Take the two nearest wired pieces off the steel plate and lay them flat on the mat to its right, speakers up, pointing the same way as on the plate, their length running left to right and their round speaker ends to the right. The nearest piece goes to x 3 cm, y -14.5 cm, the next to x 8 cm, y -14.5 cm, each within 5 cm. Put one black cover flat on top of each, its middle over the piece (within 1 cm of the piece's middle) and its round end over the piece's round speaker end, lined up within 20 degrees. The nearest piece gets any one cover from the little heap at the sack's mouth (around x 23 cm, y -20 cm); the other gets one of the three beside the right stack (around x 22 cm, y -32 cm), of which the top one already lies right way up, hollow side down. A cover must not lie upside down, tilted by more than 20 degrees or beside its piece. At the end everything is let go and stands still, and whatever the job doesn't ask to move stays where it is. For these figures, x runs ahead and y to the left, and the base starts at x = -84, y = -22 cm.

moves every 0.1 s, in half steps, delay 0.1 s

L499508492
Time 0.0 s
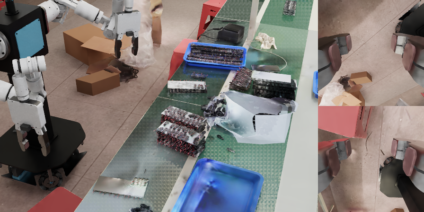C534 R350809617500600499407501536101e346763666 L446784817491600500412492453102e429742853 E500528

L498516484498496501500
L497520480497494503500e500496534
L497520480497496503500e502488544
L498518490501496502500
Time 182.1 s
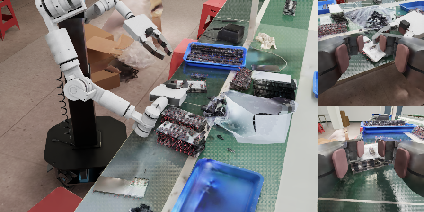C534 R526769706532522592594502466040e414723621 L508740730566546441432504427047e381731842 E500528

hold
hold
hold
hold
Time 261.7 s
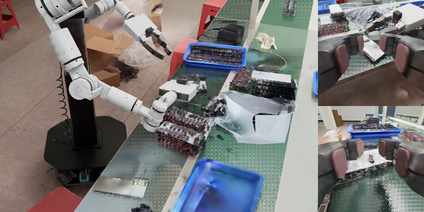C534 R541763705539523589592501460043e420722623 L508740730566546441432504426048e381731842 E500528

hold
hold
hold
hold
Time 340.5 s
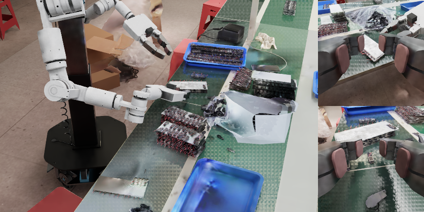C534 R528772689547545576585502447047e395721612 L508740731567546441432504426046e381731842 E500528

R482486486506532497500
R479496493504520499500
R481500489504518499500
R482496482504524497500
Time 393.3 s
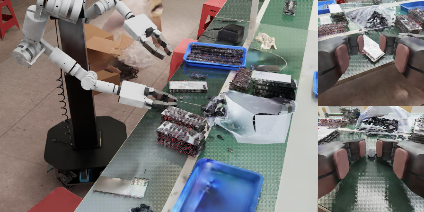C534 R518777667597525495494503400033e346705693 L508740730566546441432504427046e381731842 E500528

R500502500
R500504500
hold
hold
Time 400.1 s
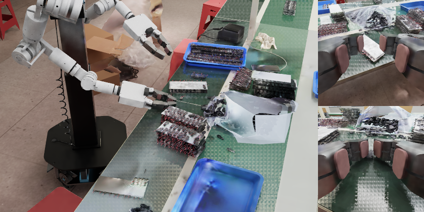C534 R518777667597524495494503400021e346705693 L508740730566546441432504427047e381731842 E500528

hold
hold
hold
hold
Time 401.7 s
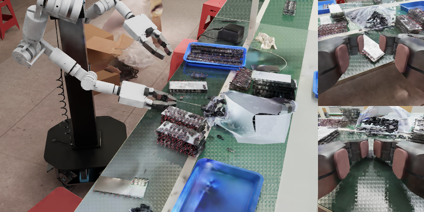C534 R518777667597524495494503400021e346705693 L508740730566546441432504427046e381731842 E500528

hold
hold
hold
hold
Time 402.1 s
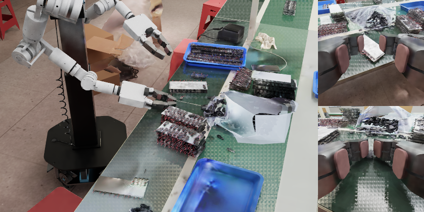C534 R518777667597524495494503400021e346705693 L508740730566546441432504427045e381731842 E500528

hold
hold
hold
hold
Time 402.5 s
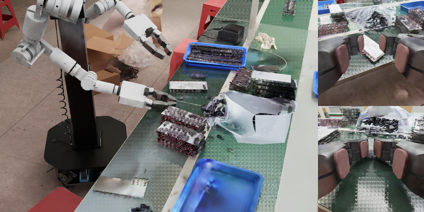C534 R518777667597524495494503400021e346705693 L508740730566546441432504427045e381731842 E500528

hold
hold
hold
hold
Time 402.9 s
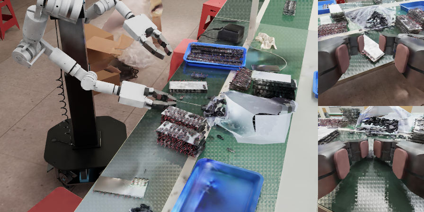C534 R518777667597524495494503400021e346705693 L508740730566546441432504427045e381731842 E500528

hold
hold
hold
hold
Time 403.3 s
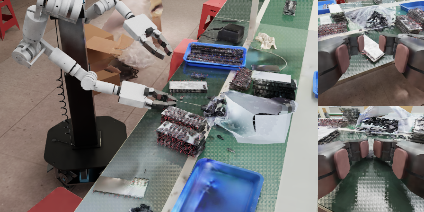C534 R518777667597524495494503400021e346705693 L508740730566546441432504427045e381731842 E500528

hold
hold
hold
hold
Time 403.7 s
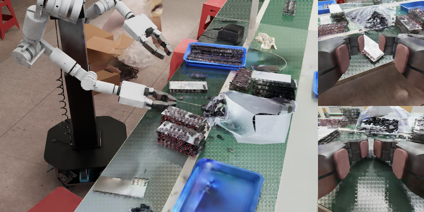C534 R518777667597524495494503400021e346705693 L508740730566546441432504427045e381731842 E500528

hold
hold
hold
hold
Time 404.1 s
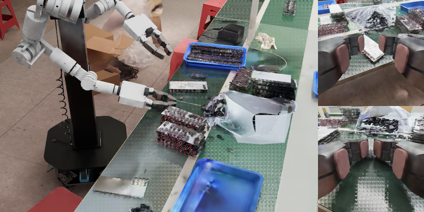C534 R518777667597524495494503400021e346705693 L508740730566546441432504427045e381731842 E500528

hold
hold
hold
hold
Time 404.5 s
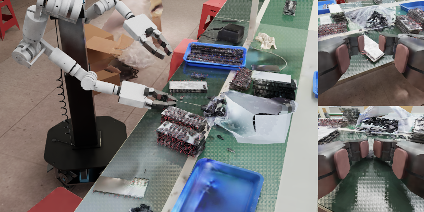C534 R518777667597524495494503400021e346705693 L508740730566546441432504427044e381731842 E500528

hold
hold
hold
hold
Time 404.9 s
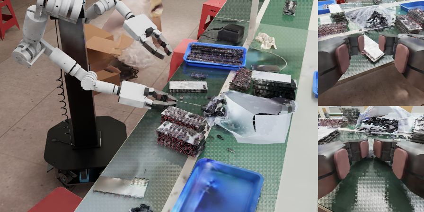C534 R518777667597524495494503400021e346705693 L508740730566546441432504427046e381731842 E500528

hold
hold
hold
hold
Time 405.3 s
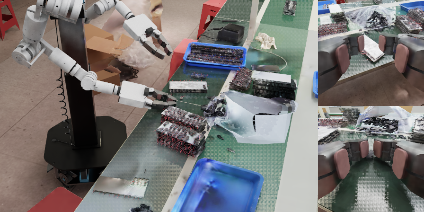C534 R518777667597524495494503400021e346705693 L508740730566546441432504427046e381731842 E500528

hold
hold
hold
hold
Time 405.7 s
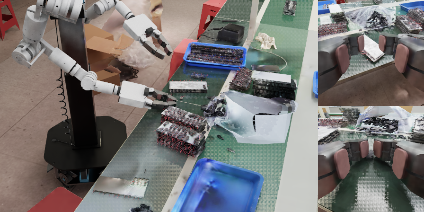C534 R518777667597524495494503400021e346705693 L508740730566546441432504427046e381731842 E500528

hold
hold
hold
hold
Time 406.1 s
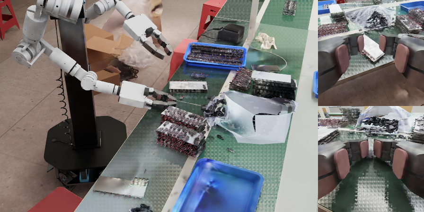C534 R518777667597524495494503400021e346705693 L508740730566546441432504427047e381731842 E500528

hold
hold
hold
hold
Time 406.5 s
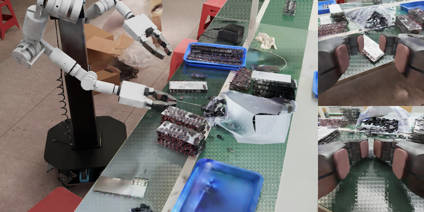C534 R518777667597524495494503400021e346705693 L508740730566546441432504427047e381731842 E500528

hold
hold
hold
hold
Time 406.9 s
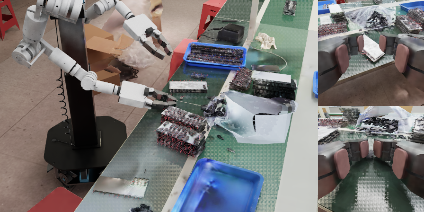C534 R518777667597524495494503400021e346705693 L508740730566546441432504427047e381731842 E500528

hold
hold
hold
hold
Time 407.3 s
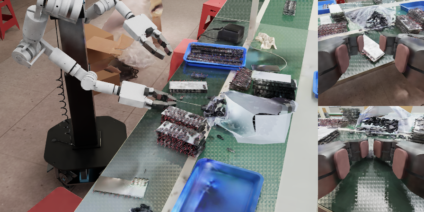C534 R518777667597524495494503400021e346705693 L508740730566546441432504427048e381731842 E500528

hold
hold
hold
hold
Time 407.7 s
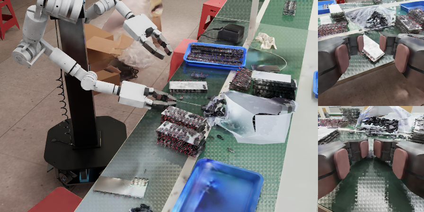C534 R518777667597524495494503400021e346705693 L508740730566546441432504427048e381731842 E500528

hold
hold
hold
hold
